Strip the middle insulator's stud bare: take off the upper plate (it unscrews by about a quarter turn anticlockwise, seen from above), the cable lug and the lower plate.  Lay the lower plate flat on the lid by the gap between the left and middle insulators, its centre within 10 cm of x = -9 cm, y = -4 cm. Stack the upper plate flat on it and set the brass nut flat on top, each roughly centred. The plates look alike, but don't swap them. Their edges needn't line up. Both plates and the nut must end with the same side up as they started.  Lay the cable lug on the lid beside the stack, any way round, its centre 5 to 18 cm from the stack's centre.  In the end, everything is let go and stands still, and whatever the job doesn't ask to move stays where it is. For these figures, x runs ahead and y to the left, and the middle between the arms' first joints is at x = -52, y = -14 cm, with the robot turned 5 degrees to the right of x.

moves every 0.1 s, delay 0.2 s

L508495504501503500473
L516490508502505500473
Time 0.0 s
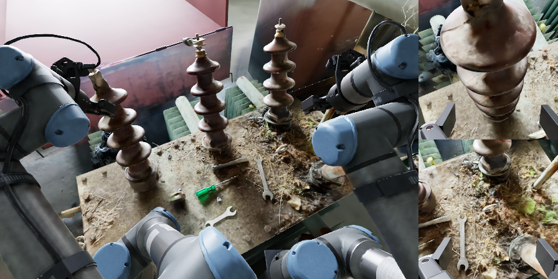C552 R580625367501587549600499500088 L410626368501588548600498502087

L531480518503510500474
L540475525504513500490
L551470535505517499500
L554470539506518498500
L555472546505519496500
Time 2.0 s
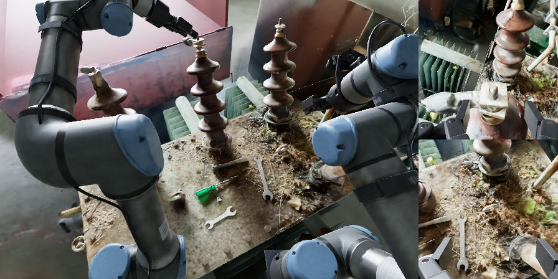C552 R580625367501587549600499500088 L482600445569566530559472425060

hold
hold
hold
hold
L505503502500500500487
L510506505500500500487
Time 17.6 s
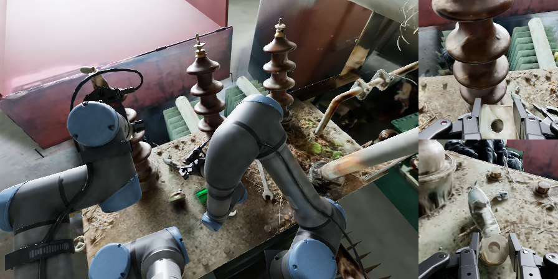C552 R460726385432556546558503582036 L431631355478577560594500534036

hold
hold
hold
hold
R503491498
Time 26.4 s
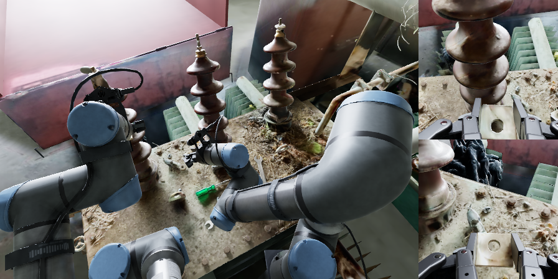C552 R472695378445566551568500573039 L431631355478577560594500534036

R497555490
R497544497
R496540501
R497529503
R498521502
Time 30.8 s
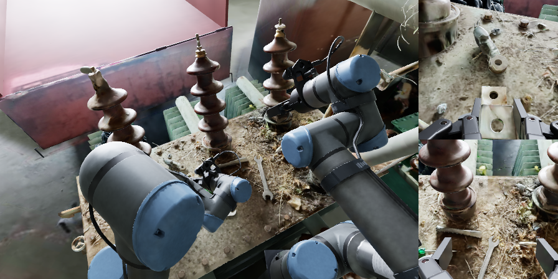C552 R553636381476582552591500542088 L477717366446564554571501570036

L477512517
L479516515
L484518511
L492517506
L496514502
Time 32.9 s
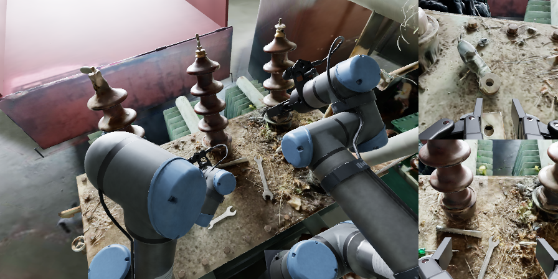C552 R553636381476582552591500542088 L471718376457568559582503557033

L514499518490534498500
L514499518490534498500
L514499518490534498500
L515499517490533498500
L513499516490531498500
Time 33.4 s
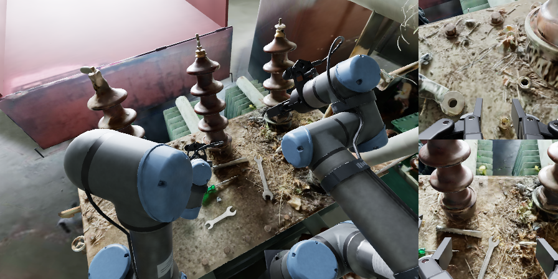C552 R553636381476582552591500542088 L478718384491578562600506508033

L513499515491529498500
L510503514493523498500
L510506514495519499500
L507514513497510499500
L506519513499505500500
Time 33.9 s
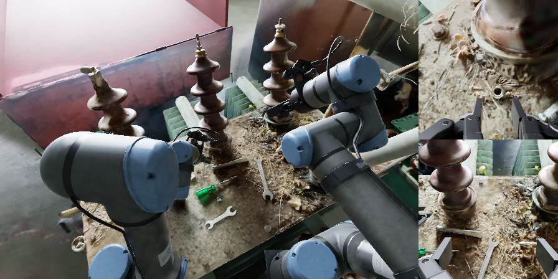C552 R553636381476582552591500542088 L484718391518586548593501464033

L503515507
L502506504
hold
hold
hold
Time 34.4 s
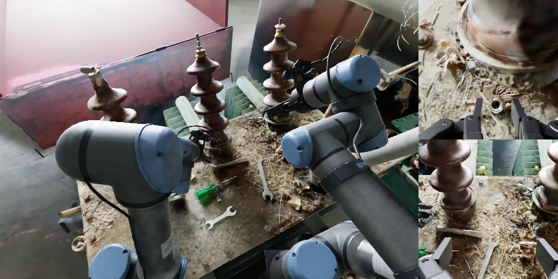C552 R553636381476582552591500542088 L486723395521587546591500458033

hold
L500503503500498500500
L501507507500496500500
L502511508500496500500
L502512506
L501508502500500500468
L500504501500500500468
L500501500500500500468
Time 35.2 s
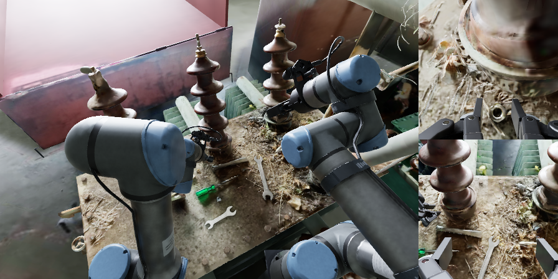C552 R553636381476582552591500542088 L487727397519587546592500461032

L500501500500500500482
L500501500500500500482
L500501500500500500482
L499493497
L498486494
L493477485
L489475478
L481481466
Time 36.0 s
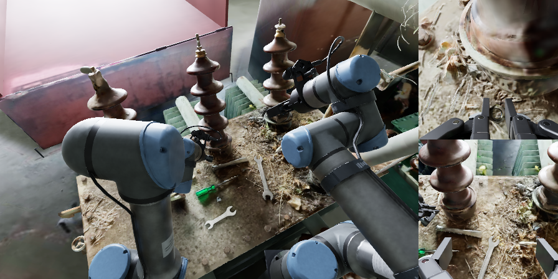C552 R553636381476582552591500542088 L486724396519586546592501461018

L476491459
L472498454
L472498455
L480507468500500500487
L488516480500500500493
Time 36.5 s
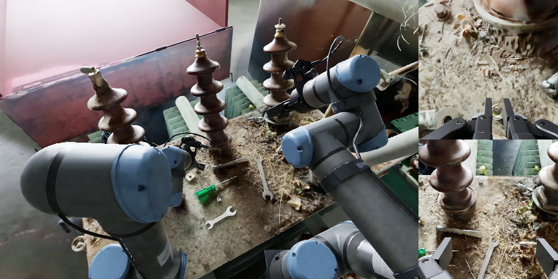C552 R553636381476582552591500542088 L477718380519587546592500461010

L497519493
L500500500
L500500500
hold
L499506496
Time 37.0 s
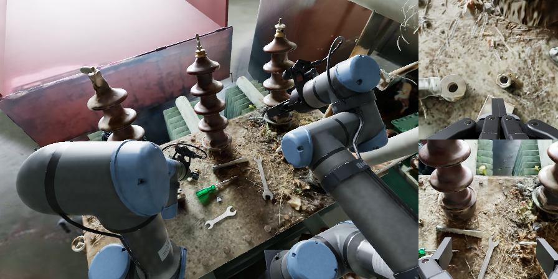C552 R553636381476582552591500542088 L472722374519587546592501461001

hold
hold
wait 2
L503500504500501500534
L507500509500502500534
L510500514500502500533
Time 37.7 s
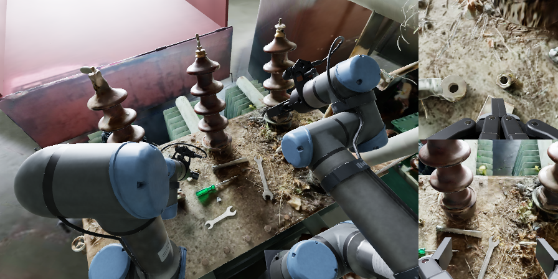C552 R553636381476582552591500542088 L472722373519587546592501461001

L510500514500502500520
L510500514500502500507
L510501514500503500500
L508506512
L505511509
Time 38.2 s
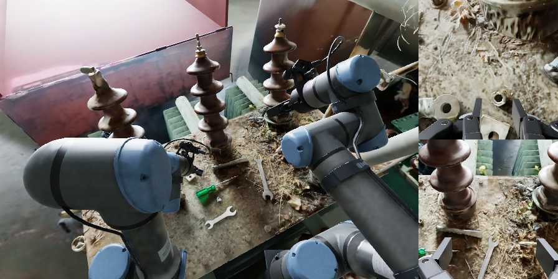C552 R553636381476582552591500542088 L477722379521587546591500458034

L503514505
L501514504
L500509503500500500466
L500504502500500500466
L500500501500500500467
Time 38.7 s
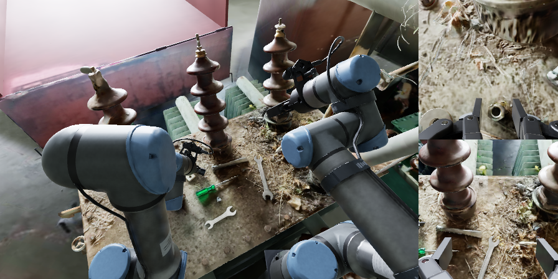C552 R553636381476582552591500542088 L479727381521587545590500457034

L500500500500500500483
L500500501500500500483
L500500501500500500483
L499491500
L499483498
L491477487
L484479477
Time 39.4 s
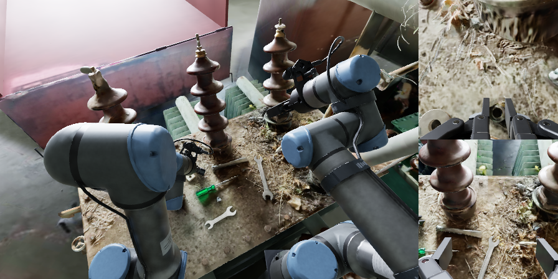C552 R553636381476582552591500542088 L479726382521587545590500457018

L481493473
L485505478
L492515488
L497513495
L500509501500500500519
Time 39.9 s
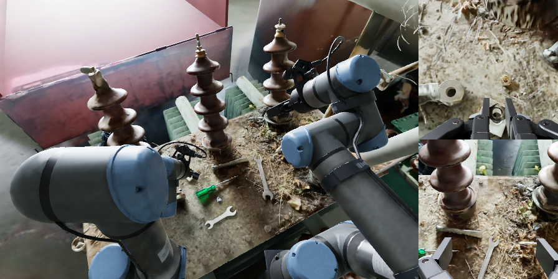C552 R553636381476582552591500542088 L473722373521587545590500457018

L500504500500500500519
L500501500500500500519
L500500500500500500510
hold
hold
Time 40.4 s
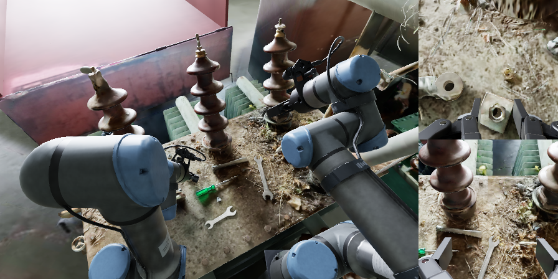C552 R553636381476582552591500542088 L472725372521587545590500457037

L499490499
L499480499
L497462496500500500540
L497453494500500500540
L495443490501500500540
L494442489501500500538
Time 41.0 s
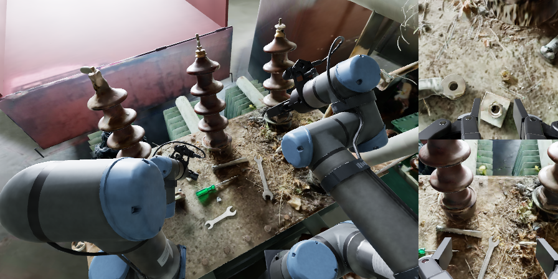C552 R553636381476582552591500542088 L472717371521587545590500457044

L494452490501500500525
L496463493500500500512
L498482497
L499491500
hold
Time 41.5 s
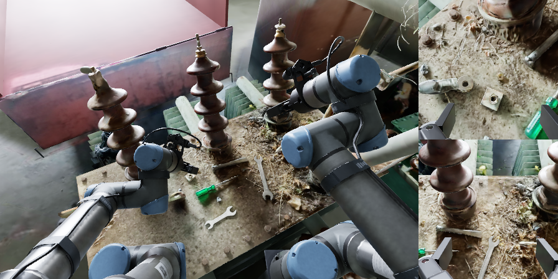C552 R553636381476582552591500542088 L470696367521587545590500457088

hold
hold
hold
hold
hold
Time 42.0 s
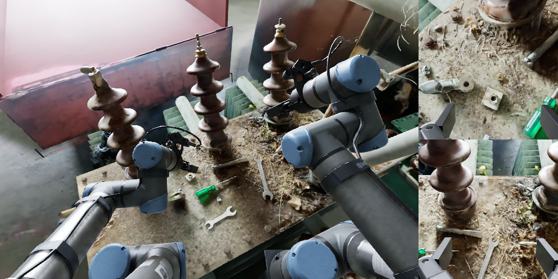C552 R553636381476582552591500542088 L469695367521587545590500457088

hold
hold
hold
hold
hold
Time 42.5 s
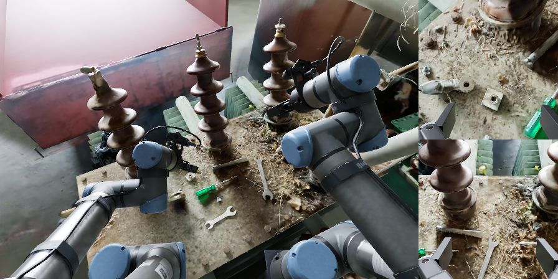C552 R553636381476582552591500542088 L469695367521587545590500457088

hold
hold
hold
hold
hold
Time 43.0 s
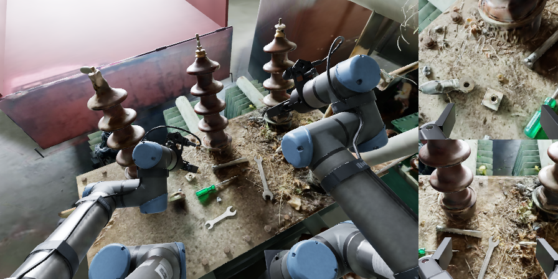C552 R553636381476582552591500542088 L469695367521587545590500457088

done
